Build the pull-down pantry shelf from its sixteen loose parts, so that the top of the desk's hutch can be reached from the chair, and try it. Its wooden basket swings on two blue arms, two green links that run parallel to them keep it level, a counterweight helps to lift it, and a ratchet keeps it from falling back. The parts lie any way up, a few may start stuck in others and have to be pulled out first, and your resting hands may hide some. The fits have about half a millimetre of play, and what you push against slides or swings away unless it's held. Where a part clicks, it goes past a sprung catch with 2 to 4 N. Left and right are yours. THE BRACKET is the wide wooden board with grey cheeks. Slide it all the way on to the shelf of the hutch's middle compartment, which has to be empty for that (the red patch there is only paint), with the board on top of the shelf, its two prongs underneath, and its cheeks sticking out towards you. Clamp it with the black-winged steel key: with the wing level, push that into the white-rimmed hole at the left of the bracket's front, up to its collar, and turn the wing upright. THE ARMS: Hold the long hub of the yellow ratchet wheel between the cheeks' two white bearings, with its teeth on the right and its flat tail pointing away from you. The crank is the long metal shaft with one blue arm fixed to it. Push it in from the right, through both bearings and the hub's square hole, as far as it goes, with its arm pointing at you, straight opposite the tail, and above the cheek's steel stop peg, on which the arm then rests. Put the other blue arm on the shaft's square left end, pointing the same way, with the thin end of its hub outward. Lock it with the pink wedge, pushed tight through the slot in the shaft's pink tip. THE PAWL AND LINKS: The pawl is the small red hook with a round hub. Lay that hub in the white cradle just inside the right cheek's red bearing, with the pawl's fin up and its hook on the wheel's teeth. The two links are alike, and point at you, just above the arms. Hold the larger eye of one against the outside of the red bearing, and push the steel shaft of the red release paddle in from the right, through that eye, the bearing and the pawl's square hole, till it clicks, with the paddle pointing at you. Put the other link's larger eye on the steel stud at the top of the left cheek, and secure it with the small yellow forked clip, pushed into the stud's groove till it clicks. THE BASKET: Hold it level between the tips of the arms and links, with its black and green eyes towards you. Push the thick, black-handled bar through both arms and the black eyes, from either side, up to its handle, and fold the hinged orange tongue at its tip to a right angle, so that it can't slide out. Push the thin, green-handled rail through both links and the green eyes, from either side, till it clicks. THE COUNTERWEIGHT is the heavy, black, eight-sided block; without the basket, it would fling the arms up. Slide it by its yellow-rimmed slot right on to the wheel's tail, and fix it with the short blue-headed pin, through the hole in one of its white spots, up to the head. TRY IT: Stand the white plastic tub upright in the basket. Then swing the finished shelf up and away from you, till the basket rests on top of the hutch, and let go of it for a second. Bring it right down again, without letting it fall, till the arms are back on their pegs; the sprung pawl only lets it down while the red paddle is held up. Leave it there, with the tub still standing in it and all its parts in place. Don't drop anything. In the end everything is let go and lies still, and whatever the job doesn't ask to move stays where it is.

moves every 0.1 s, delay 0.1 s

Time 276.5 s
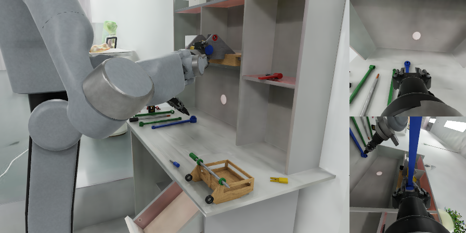C516 R534511508536485592480402492036e474525354 L516593567565570531546496412048e379523565

L505506507502499501500
L504505504
L504504505502500500500
L505504504
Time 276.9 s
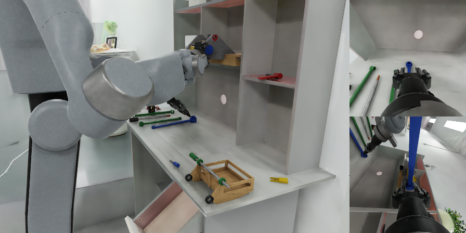C516 R534511508536485592480402492036e474525354 L517595570564569533547499412048e382523565

L505505502501500500500e508497503
L504502503e508495505
L502500503
L501499502
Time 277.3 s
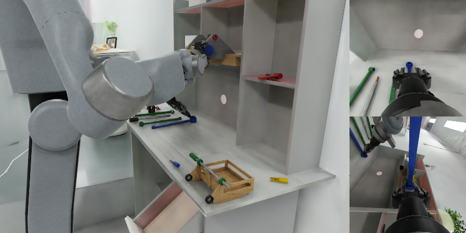C516 R534511508536485592480402492036e474525354 L519597571564569534547500412048e384522566

hold
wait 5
L505506503
L509510506
L507509505
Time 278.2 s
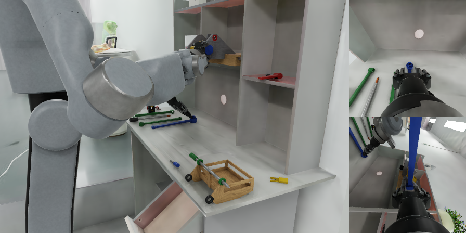C516 R534511508536485592480402492036e474525354 L521599572564569534547500412048e385522565

L506508504
L507507503
L506507502
L504504502
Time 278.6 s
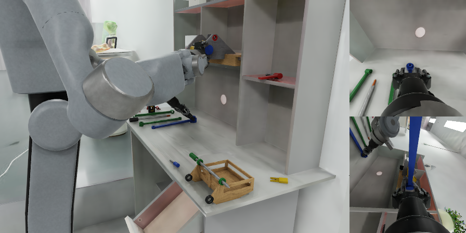C516 R534511508536485592480402492036e474525354 L523601574564569534547500412048e387523564

L504504501
L505505501
L505506502
L504506502
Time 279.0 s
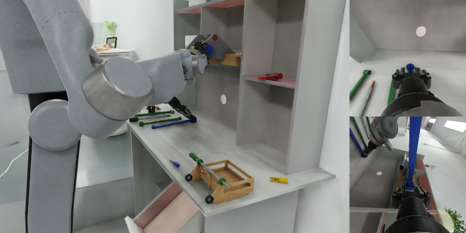C516 R534511508536485592480402492036e474525354 L525603575564569534547500412048e389524564

L503503501500500500460
L502501499500500500460e503497502
L501500498500500500464e502497503
L500500500500500500465
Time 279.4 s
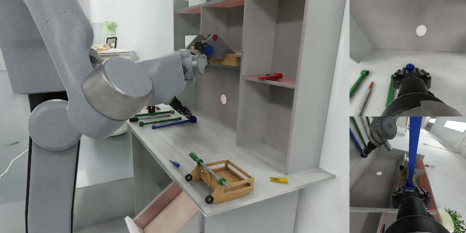C516 R534511508536485592480402492036e474525354 L525604575564569534547500412036e390524564

L500500500500500500465
L500500500500500500465
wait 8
L499487499
L498474499
L498466497
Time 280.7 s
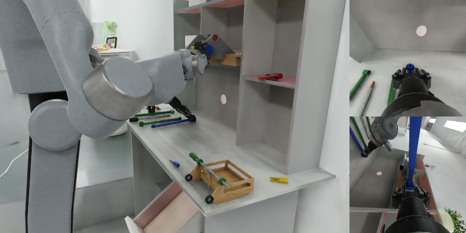C516 R534511508536485592480402492036e474525354 L524602575563569535548500412036e390523565

L495467494499501499490
L494468492495502497490
L493468492492502495490
L494467492489502492490
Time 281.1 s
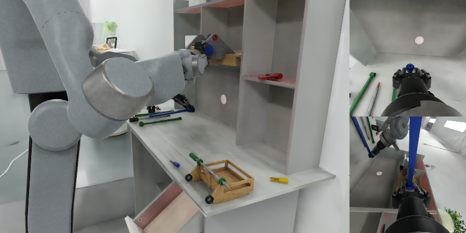C516 R534511508536485592480402492036e474525354 L522587573566569529547493412036e383517570

L496466490486503490490
L495466492485503490490
L495466493485503490490
L495467493485503490490
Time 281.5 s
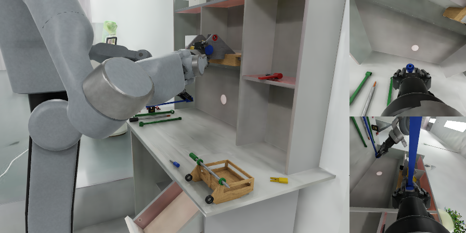C516 R534511508536485592480402492036e474525354 L520575569576564513541470414036e374510574

L495467493485503491490
L495467494484503491490
L495467494484503490490
L494469495485502490490
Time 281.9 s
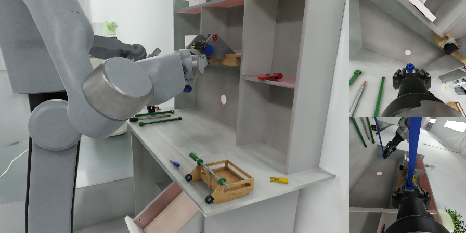C516 R534511508536485592480402492036e474525354 L519558565585551493529441425036e364500577

L494470495485502491490
L494469495485503491490
L495469496485503491490e488494498
L494470496485502491490e489498497
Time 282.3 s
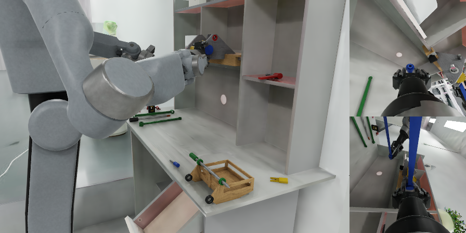C516 R534511508536485592480402492036e474525354 L517546562591537481518424438036e359495577

L494470495484502490490
L494470495484503491490
L495470496485502491490
L495469496485502491490
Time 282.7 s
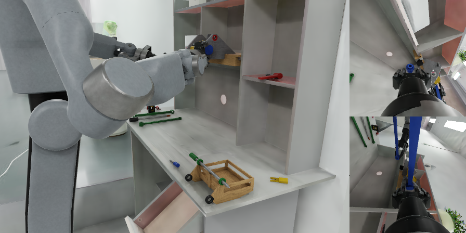C516 R534511508536485592480402492036e474525354 L515532559594518470504410457036e356494576

L494470494484503491490
L495469494485503490490
L495470494485503491490
L497475491487502493490
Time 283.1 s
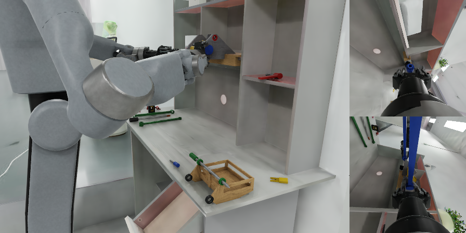C516 R534511508536485592480402492036e474525354 L513518557593497465489403479036e355496575

L500480488490501494490
L502488486494501496490
L503495489498501498490
L503498491
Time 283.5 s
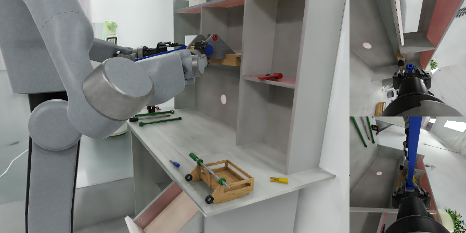C516 R534511508536485592480402492036e474525354 L513511553592486464482402491036e355500573

L503499492
L503498492e503498502
L503498492e503498502
L501498493
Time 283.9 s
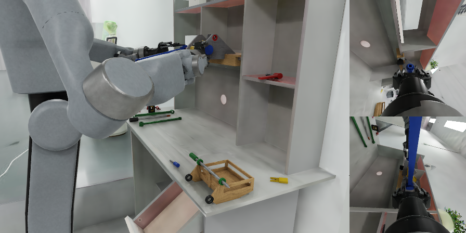C516 R534511508536485592480402492036e474525354 L514511550592486464482402491036e356501573

L500499496
L500499497
hold
hold
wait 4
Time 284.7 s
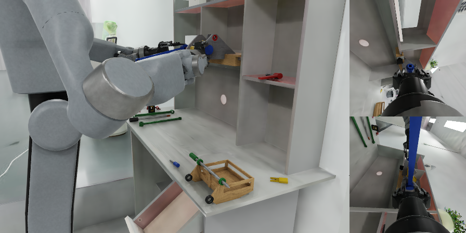C516 R534511508536485592480402492036e474525354 L514510549592486464481402491036e356501573

hold
L501500497499501499490
L502500495500502499490
L503500494
L503499495
L502500494
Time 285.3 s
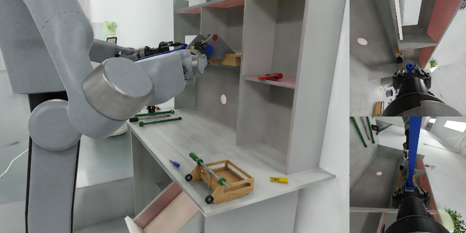C516 R534511508536485592480402492036e474525354 L515511546591485463480402492036e357503573

L503499494
L503500493
L502500494e503498502
L502500494e503498502
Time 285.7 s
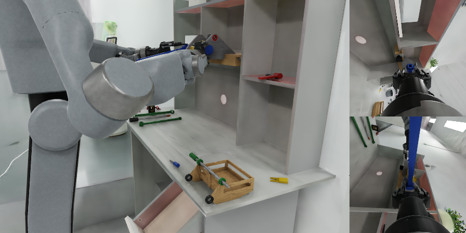C516 R534511508536485592480402492036e474525354 L516510544591485463480402492036e358504572

L503501494
L503500494
L503500494
L503500494
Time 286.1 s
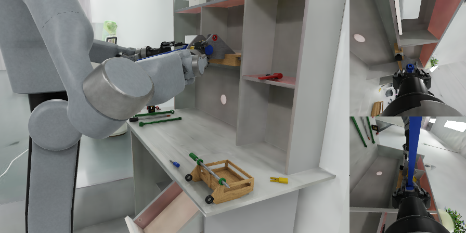C516 R534511508536485592480402492036e474525354 L517510542591485462480402492036e359504573

L502500494
L502500494
L503500493
L503500494
